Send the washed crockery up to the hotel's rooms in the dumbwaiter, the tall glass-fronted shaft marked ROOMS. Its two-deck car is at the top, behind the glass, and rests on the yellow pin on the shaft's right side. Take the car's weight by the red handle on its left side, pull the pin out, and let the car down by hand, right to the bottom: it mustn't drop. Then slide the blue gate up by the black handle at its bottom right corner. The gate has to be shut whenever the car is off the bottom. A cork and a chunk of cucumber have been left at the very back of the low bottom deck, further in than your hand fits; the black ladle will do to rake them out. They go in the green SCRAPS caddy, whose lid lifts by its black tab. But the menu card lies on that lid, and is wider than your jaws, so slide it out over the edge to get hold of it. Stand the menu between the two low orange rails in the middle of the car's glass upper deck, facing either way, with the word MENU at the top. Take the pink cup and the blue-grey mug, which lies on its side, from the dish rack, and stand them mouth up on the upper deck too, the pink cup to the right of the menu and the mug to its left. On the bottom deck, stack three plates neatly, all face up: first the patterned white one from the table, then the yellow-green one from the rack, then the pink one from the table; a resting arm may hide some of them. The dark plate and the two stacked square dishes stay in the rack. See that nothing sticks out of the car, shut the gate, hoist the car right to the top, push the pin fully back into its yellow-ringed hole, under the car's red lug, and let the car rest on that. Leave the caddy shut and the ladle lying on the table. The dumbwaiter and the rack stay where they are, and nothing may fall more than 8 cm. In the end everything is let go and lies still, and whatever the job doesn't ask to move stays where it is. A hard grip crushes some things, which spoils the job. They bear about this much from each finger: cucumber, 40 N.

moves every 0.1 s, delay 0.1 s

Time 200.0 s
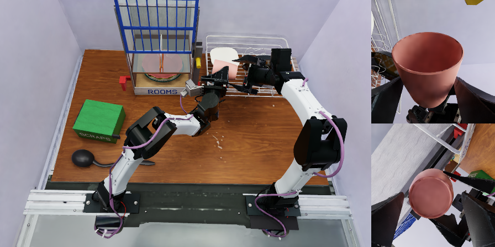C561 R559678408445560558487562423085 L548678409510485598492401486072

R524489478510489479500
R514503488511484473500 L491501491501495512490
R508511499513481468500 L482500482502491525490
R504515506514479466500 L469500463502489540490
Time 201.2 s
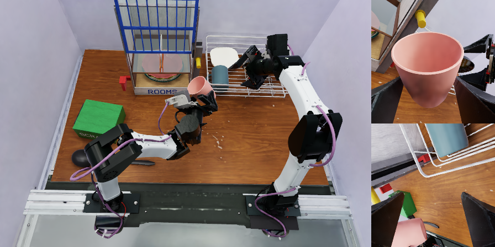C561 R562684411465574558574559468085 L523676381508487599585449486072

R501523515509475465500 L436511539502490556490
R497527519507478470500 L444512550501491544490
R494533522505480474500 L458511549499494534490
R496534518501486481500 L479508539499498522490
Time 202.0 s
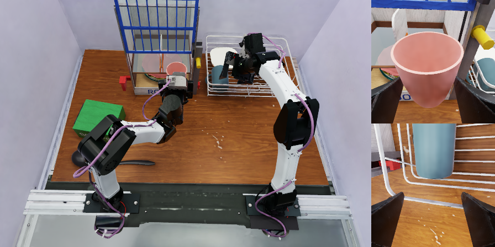C561 R559699419475581554595531498085 L502680402501489599600498499072

R500499505502499497500 L499497504
R500499505502499497500 L498497504
R500499505502499497500 L498497504
R500499505502500497500 L498497503
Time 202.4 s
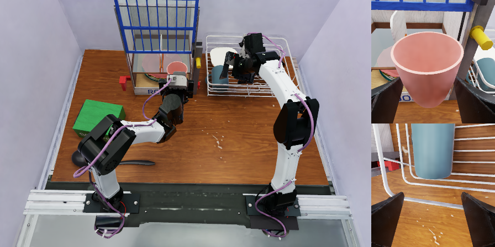C561 R559699419476581554596530499085 L502680402501489599600499499072

R500501503 L499498502
R500503501 L499498501
R500503501 L499498500
R501502501 L499498500
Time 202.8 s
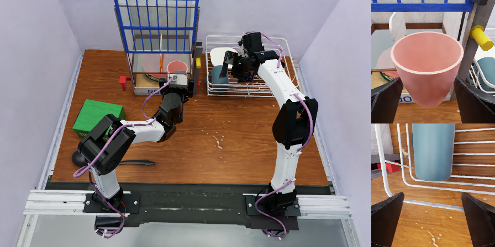C561 R559699420477580555596527500085 L502680403502489599600501498072

L499498500
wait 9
R498502503 L501499503501501500490
R497505506 L502500506
R497505506 L503500506
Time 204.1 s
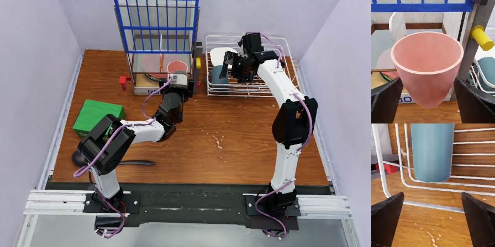C561 R559699420478580555596527499085 L502680403502489599600501498072

R497505505 L503501505
R498504501 L504504503
R498502501 L503506502
R498502500 L503506502
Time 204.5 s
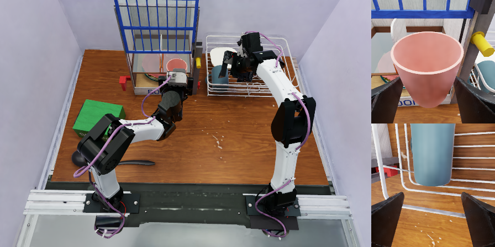C561 R558700422478580556596527499085 L502679404502488599600500498072

R499502500 L503507502
R499502500 L503506502
R499502499 L502504501
R498505503 L503496505503506499490
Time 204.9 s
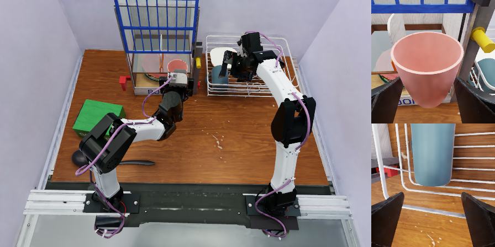C561 R558700422478580556596527500085 L502681405503489599600501497072

R498507506500501501500 L504489510506510498490
R495514512 L502490518507512499490
R493519517 L499495524506512499490
R492521519 L499500527504510500490
